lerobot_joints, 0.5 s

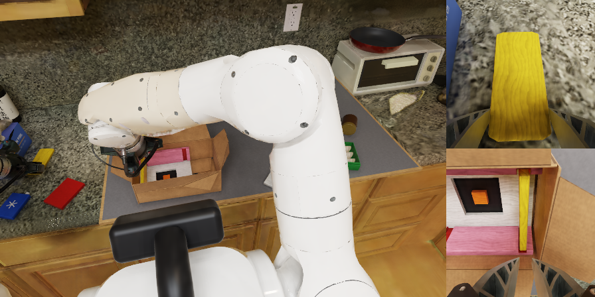R joints 60 -95 -40 -94 25 -11 48, 466 88 188, 51 2 -86, 0 100 2, 14. L joints -12 -40 51 -46 -104 23 -28, 643 471 11, 63 -13 -77, -20 -98 1, 52. Camera -118 -31 735, 71 -14 -69, -19 -98 0
{"right_j1.pos": 60.3, "right_j2.pos": -94.6, "right_j3.pos": -39.6, "right_j4.pos": -94.0, "right_j5.pos": 24.8, "right_j6.pos": -11.1, "right_j7.pos": 48.5, "right_grip.pos": 17, "left_j1.pos": -12.4, "left_j2.pos": -39.5, "left_j3.pos": 51.4, "left_j4.pos": -46.3, "left_j5.pos": -103.8, "left_j6.pos": 22.8, "left_j7.pos": -27.7, "left_grip.pos": 61}

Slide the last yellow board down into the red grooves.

{"right_j1.pos": 62.9, "right_j2.pos": -90.8, "right_j3.pos": -38.9, "right_j4.pos": -92.7, "right_j5.pos": 26.3, "right_j6.pos": -14.3, "right_j7.pos": 50.6, "right_grip.pos": 40, "left_j1.pos": -19.9, "left_j2.pos": -37.4, "left_j3.pos": 52.0, "left_j4.pos": -50.9, "left_j5.pos": -101.8, "left_j6.pos": 27.4, "left_j7.pos": -27.7, "left_grip.pos": 13}
